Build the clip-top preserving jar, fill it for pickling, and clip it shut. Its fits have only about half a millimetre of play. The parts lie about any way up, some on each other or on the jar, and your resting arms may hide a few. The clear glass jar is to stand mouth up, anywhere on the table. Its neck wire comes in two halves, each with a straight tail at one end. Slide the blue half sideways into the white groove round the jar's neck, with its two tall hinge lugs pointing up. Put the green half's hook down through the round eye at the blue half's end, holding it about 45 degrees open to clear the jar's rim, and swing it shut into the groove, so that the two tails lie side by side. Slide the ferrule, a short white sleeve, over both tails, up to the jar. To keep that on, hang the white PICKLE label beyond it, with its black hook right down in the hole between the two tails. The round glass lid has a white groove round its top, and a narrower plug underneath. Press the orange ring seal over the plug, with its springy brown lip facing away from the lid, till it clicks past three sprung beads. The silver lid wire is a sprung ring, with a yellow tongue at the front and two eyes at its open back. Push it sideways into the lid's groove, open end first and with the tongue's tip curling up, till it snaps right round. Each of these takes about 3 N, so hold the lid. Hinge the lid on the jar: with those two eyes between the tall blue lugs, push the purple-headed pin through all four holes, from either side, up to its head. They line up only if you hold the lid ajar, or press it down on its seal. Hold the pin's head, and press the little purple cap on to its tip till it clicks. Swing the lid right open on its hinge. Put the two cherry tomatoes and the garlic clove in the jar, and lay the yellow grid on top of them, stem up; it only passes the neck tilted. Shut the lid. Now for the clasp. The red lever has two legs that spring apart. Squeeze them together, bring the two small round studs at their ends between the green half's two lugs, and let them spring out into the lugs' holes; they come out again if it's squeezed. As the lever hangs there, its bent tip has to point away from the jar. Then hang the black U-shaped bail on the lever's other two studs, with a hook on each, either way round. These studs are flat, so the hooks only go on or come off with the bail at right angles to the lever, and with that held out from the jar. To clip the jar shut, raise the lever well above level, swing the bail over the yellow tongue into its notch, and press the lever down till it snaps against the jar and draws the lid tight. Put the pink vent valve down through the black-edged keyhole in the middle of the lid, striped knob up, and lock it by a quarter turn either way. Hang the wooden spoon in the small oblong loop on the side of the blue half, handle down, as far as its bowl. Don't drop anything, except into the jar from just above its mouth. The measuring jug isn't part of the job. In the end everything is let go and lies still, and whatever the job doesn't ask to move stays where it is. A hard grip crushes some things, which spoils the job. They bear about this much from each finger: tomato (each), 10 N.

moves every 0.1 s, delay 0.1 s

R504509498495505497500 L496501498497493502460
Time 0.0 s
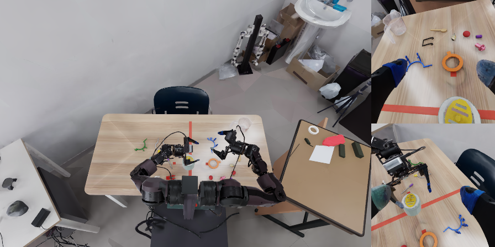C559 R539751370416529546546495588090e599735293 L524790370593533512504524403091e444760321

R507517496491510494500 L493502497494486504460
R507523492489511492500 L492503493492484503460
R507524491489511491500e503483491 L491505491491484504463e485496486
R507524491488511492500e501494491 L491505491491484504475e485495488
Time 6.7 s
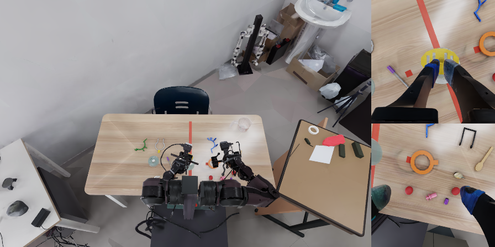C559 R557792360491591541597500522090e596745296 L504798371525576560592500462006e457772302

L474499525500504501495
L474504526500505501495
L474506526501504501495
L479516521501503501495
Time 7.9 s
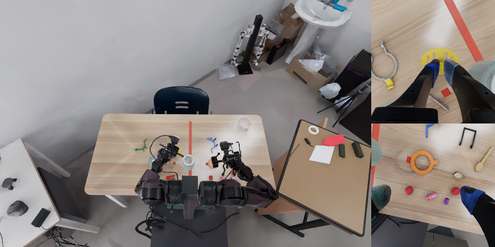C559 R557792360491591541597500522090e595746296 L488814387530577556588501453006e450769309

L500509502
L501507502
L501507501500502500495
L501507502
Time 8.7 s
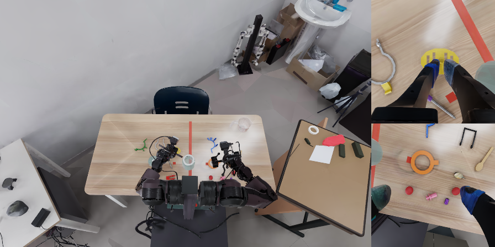C559 R556792360491591541597500522090e594748295 L486819389531577556588500452007e451769310

L502500500
L502500500
L502500500
hold
hold
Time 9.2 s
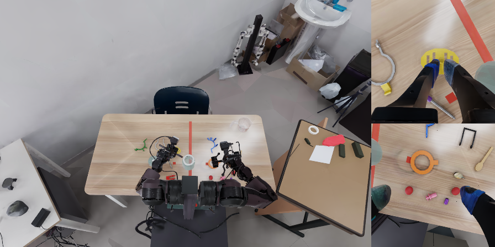C559 R557792360491591541597500522090e594748295 L487819389531577556587500451006e451769311

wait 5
L500507499500500499495
L500513498500501498495
L498516497500501498495
L498513497
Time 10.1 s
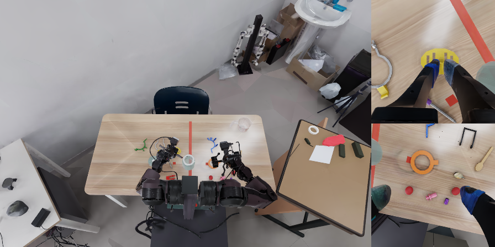C559 R557792360491591541597500522090e594748295 L487822389533575556587499450006e452769311

L499511497499500499495
L500509498
L499506498
L500504500
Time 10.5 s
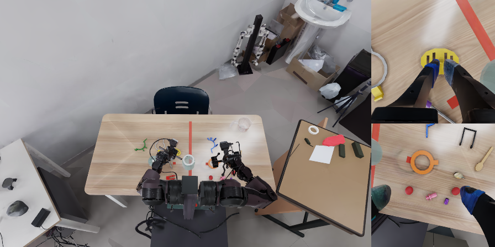C559 R557792360491591541597500522090e594748295 L486826388534576556587498450006e452769311

L501504500
L500506500
L500506500
L500503500
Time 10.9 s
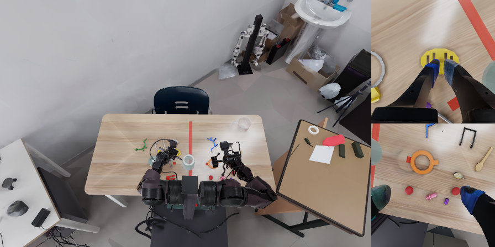C559 R557792360491591541597500522090e594748295 L487827388534575556587498450006e453769311

hold
L500502498500500499514
L500501498500500499513
L499501499499500500509
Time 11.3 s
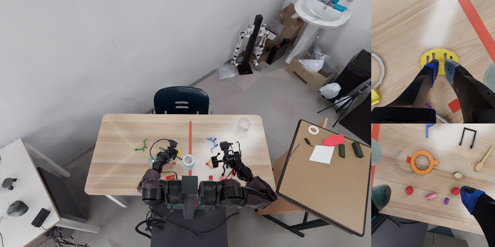C559 R557792360491591541597500522090e594748295 L487827388535575557587498450017e453769311

hold
hold
hold
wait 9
R498513508505500501460 L498497497
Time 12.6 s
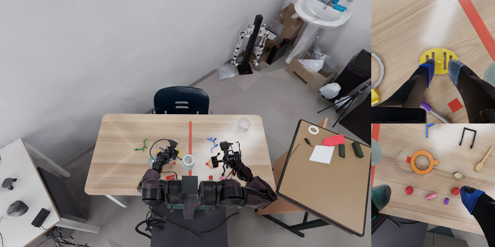C559 R557792360491591541597500522090e593749295 L487827388535575556586498450018e453769311

R495525517509501502460 L497494495
R493533515507501503460 L497492495
R492533515508501503460 L493488491
R493533517509502503472 L490483488
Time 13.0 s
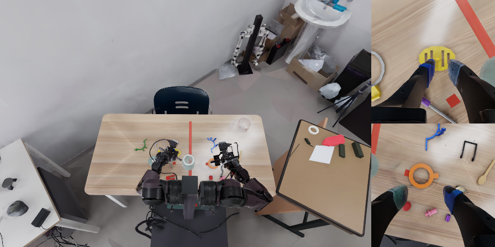C559 R555802368489583554598499522030e589754294 L486825386535575555586497449018e450769308

R493533515508502503488 L489482487
R493532515508502502500 L486481484498497502500
R493533516508501502500 L482478481495495503500
R492532516508501503500 L483476482496495503500
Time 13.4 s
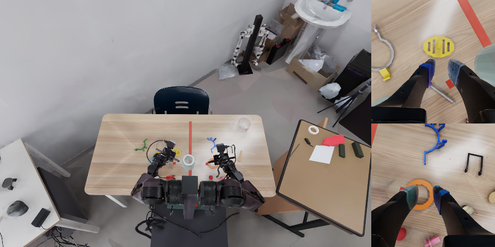C559 R552815374488576564598499520019e582761294 L481817380532578554588497452018e445768303

R494530519509502502500 L482476483495494503500
R493530521510502502500 L482476481494494503500
R493530519509501502500 L482475483495495503500
R496518511505501502500 L481475482495495504500
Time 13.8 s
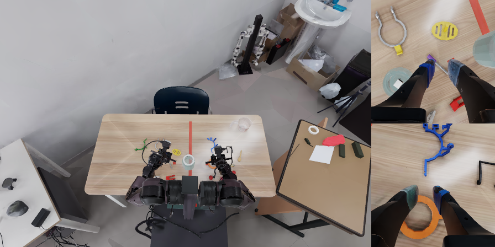C559 R550826381487565574598499518019e575766296 L474807373524583550592498460018e440765298

R499506505 L481475482495495504500
R500498504 L484477485496496503500
R500498503 L490486491498498502500
R500498503 L492489492498498502500
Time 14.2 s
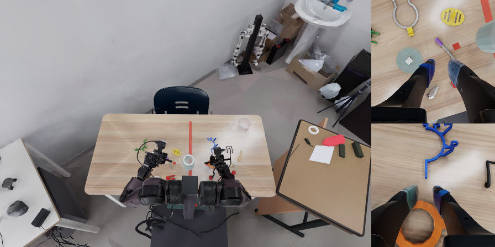C559 R550828382487565575598500517019e572768298 L468800368517587546594500465018e435762296

R500498502 L492489491497497501500
R499498502 L492487492498498501500
R500499501 L493489493499498501500e488488500
L495492495499498501500e488488500
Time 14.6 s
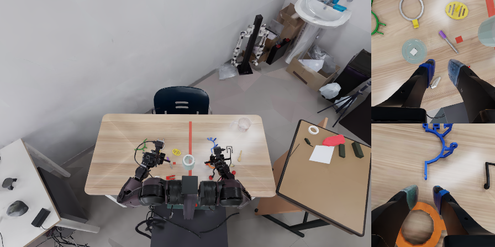C559 R550828382487564575598500517019e572768298 L465796365514589543595499470018e433759296

L495494496
L497493496499500501500
L497493496
L496493497499499501500
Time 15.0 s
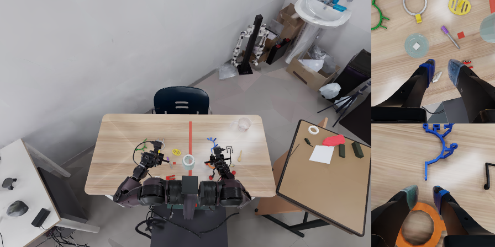C559 R550828382487564575598500517019e572768298 L463794363513590541595500470018e429756296

L497494497e489487502
L500496499e490489502
L499497500
L500497502
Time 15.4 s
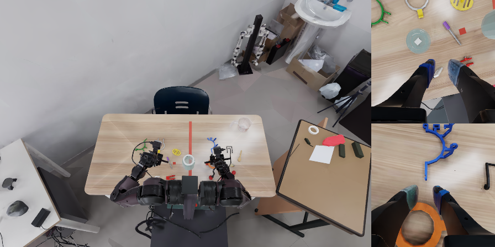C559 R550828383487564575598500517019e572768298 L461793362511591539596501471018e427754296

L502497501
L502498501
L502498501
L501498501
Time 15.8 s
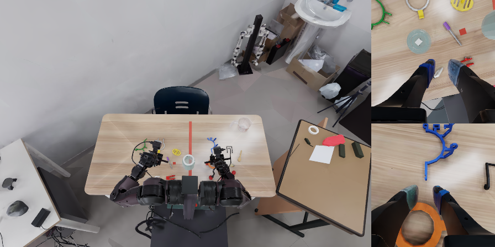C559 R550828383487564575598500517019e572768299 L462793362511591540596501471018e427753296

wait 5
R498506506
R496510512
R496508509
R496507508499499501500
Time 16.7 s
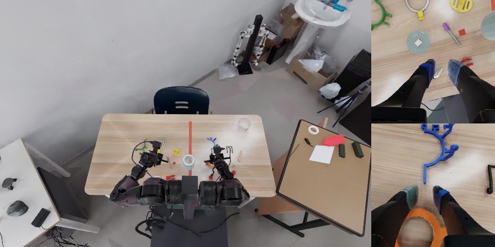C559 R549830386487564576599500517019e570768301 L462792362511591540596501471018e427753296

R497508508
R497507509
R496505507
R497506505
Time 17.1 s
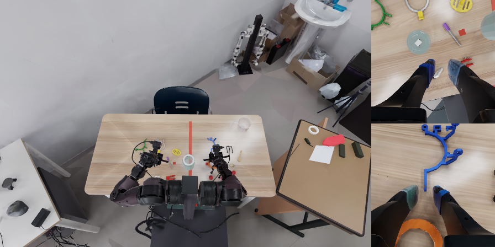C559 R548832389486565575599501517019e567769305 L462792362511591540596501471018e427753296

R498506505
R498504503
R498503503
R498505504
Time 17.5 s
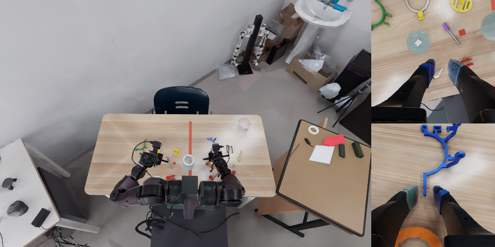C559 R548834390486565575599501517019e565769308 L462792362511591540596501471018e427753296

R498504503
R498502501
R498501500
R498501499500499500481
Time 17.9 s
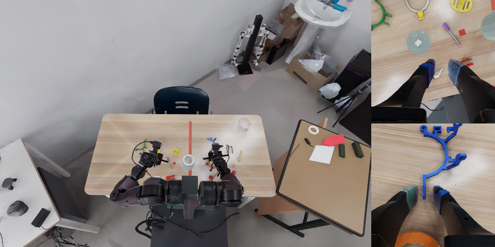C559 R548835391486565575599501517019e564769309 L462792362511591540596501471018e427753296

R498501499500499500481
R499501499500499500493
hold
hold
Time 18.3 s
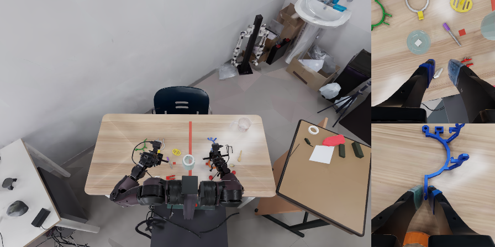C559 R548835391486564575598501518004e565769308 L462792362511591540596501471018e427753296

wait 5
R499486495
R499472489
R501474491
R499481491501493500496
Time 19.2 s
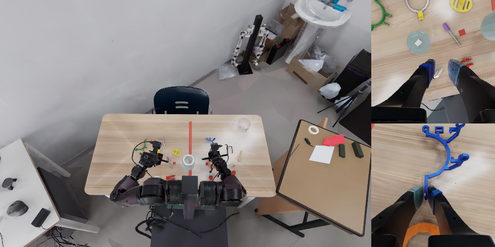C559 R546828388484564575598502520004e569768304 L462792362511591540596501471018e427753296

R491485487500486500496 Le495493502
R487484485501482499496 Le494491502
R483485483501481499496
R482486482501480499496
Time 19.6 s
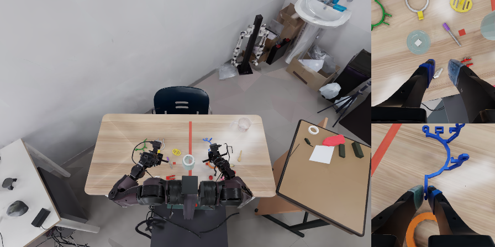C559 R540822383467564569591502541004e575766301 L462792362511591540596501471018e426752297

R483486483501480499496
R484486483501481499496
R483486484501481499496
R482486484501481499496 Le495493502
